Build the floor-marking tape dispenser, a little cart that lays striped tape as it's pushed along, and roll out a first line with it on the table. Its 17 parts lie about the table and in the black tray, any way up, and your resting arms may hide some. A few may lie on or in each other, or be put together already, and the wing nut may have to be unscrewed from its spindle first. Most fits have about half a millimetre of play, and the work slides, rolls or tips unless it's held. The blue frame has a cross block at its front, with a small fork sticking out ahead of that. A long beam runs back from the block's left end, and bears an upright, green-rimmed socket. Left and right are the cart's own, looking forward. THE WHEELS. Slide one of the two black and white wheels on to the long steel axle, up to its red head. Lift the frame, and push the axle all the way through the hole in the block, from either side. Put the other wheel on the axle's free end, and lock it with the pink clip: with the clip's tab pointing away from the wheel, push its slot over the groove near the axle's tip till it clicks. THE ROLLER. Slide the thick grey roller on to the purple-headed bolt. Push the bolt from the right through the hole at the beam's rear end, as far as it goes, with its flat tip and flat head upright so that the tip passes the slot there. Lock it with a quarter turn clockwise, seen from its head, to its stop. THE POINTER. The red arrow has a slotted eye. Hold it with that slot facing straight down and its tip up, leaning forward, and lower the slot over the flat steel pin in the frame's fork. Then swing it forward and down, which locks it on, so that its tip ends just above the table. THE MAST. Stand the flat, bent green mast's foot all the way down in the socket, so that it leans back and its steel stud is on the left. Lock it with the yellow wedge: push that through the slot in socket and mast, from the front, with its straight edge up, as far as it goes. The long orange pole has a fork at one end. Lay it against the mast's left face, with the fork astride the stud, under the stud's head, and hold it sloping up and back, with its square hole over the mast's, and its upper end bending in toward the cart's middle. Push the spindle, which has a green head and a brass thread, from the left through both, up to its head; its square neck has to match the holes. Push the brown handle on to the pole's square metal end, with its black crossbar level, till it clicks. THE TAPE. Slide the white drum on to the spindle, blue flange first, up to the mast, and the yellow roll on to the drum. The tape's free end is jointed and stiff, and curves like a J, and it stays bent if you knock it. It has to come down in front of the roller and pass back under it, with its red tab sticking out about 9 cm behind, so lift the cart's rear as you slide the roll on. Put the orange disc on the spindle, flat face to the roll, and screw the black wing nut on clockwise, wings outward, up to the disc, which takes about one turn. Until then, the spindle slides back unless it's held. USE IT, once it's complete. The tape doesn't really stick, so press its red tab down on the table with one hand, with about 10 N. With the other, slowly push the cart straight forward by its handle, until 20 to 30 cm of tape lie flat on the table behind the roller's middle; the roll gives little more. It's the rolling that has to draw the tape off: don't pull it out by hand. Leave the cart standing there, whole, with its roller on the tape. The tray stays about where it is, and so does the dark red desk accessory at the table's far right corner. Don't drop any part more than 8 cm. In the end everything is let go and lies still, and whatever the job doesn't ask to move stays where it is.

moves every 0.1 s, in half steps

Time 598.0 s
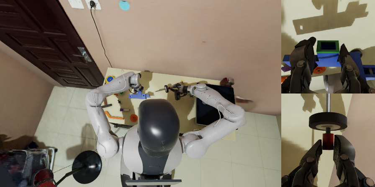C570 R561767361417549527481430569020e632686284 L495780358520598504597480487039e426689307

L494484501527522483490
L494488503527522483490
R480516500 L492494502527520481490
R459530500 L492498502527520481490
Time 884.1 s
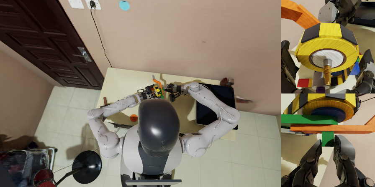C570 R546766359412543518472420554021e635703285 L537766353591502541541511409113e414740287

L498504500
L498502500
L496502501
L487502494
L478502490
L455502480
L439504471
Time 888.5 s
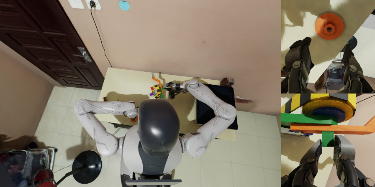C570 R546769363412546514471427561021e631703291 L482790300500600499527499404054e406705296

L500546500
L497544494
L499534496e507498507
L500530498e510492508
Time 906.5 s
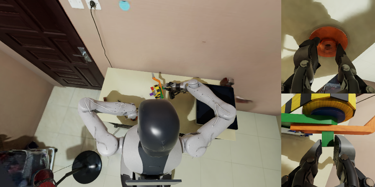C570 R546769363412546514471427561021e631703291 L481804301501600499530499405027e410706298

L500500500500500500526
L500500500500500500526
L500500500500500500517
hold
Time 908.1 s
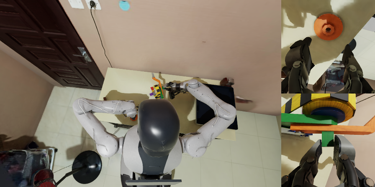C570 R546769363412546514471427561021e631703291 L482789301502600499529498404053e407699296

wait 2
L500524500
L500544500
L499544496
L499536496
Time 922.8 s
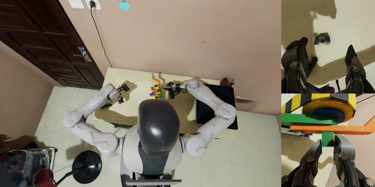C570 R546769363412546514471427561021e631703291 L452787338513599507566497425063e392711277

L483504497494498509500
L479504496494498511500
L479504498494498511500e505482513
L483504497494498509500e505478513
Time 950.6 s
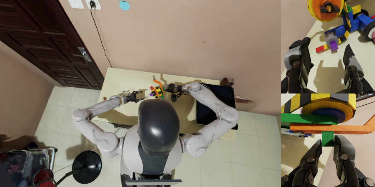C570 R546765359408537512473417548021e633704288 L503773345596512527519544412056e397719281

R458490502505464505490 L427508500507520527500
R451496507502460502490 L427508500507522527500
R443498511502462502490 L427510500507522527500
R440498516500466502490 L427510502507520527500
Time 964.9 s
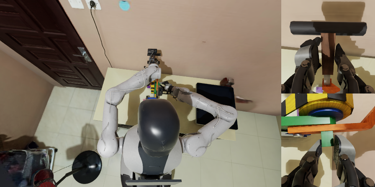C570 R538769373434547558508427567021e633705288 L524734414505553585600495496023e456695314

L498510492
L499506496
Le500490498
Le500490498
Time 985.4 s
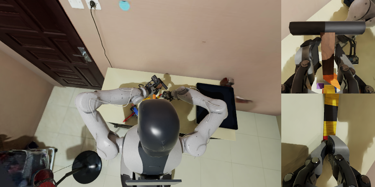C570 R545806355436576513447444564000e623707299 L536738351573548549557497418023e429661296

R503510495 L486506489
R503510495 L485508487
R503510495 L485508487
R503510495 L488508488
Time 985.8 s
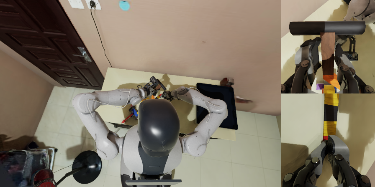C570 R545806355436575513447444564000e623707299 L534739349573548548557496418023e427661294

R503510495 L488504490
R503510495 L488502490
R503510495 L486502489
R503510495 L488504488
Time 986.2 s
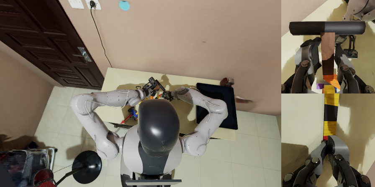C570 R545806355436575513447444564000e623707299 L531738347573548549557496418023e425660293

R503510495 L488504488
R503510495 L488506488
R503510495 L486506489
R503510495 L486506489
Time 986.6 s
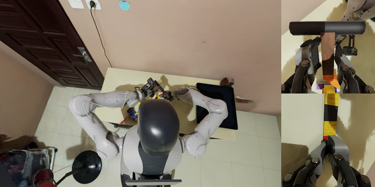C570 R545806355436575513447444564000e623707299 L529738346573548549557496418023e422660291

R503510495 L486506489e480508494
R503510495 L488504488e480508494
R503510495 L488502490
R503510495 L488502490
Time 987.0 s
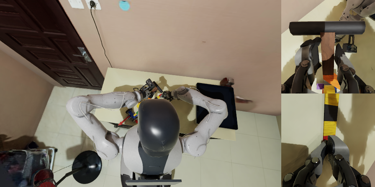C570 R545806355436575513447444564000e623707299 L526738344573548549557497418023e419661290

R503510495 L488504490
R503510495 L488504490
R503510495 L488504490
R503510495 L490506492
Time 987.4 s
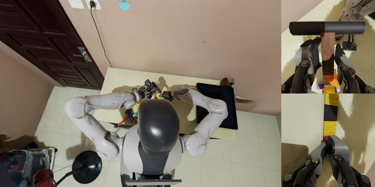C570 R545806355436575513447444564000e623707299 L525738343573548549557497418023e417661288

R503510495 L490506492
R503510495 L490508490
R503510495 L490508490
R503510495 L495506495
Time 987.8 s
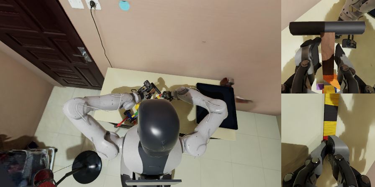C570 R545806355436575513447444564000e623707299 L523739341573549548557496418023e416661287

R503510495
R503510495
R503510495
R503510495
R503510495
R503510495
R503510495
R503492495 L500500498498500500514
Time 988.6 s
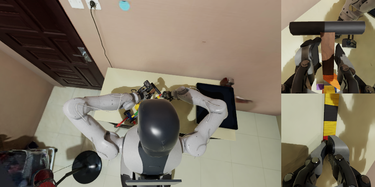C570 R545806355436576513447444564000e624707299 L523739341573549548557496418024e416661287

R505472495 L500500498498500500505
R508454498500500500514 L500498500500500500528
R509444506502502502509 L502494502502500500522
R515438503502502500522 L500494502502500500515
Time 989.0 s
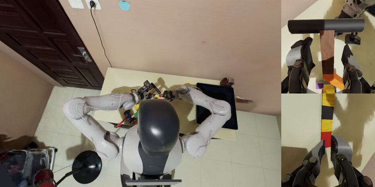C570 R547799353437577512446446565012e626703296 L523739341572550548557496418051e416661287

R521432502500500500515 L500494502
R522426506502500502526 L498488498
R523426504502500502518 L495484497
R513454502502500502511 L486464490
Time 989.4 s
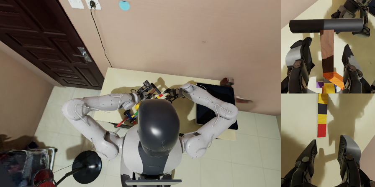C570 R551787353437577512446446565039e631698291 L521738340572551548557496418052e415660285

R503480506 L479452486
R498496502 L479448486
R499496504 L488468492
R501496504 L491474496e476508480
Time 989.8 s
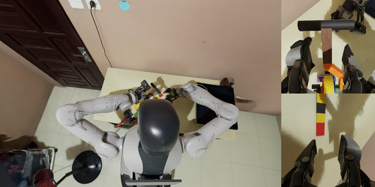C570 R551786353437576512447445564040e631697290 L518731338572550548557496418052e410658278

R500496502 L491474494e475510478
R498496502 L491470494
R499494504 L493474493
R499494504 L495480495
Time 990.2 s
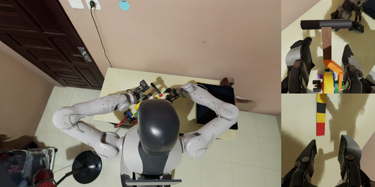C570 R552786353437576512446445565040e631697290 L516728336572550548557496418052e406660275

R499494504 L497482496
R498496502 L495484497
R498496502 L495484497
R498496502 L495484497
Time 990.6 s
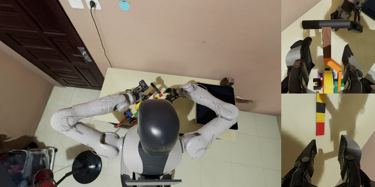C570 R552786353437576512447445564040e631697290 L515726335572550548557496418052e404660272

R498496502 L498486498
R498496502 L500488500
L500492500
L502494500
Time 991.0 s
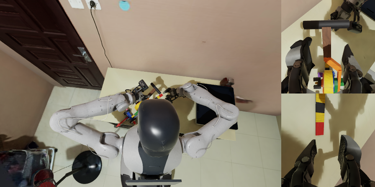C570 R551785353437576512447445564040e631697290 L514725335572550548557496418052e404660271

L502494500
L502494500
L502494500
L502494502
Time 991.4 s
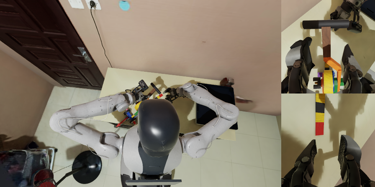C570 R551785353437576512447445564040e631697290 L514725335572550548557496418052e404660271

L500494502
L500494502
L500494502
L502496502
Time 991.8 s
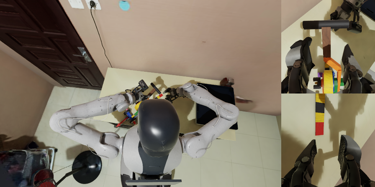C570 R551785353437576513447445564040e631697290 L514725335572550548557496418052e404660271

L502496502
L500496502
L500496500
L500496500
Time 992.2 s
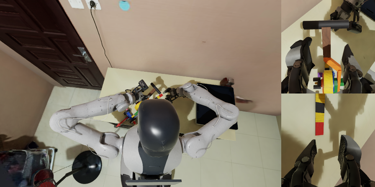C570 R551785353437576513447445564040e631697290 L514725335572550548557496418052e404660271

L500496502
L500496502
L500496502
L500496502
L500496502
L500496502
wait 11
done
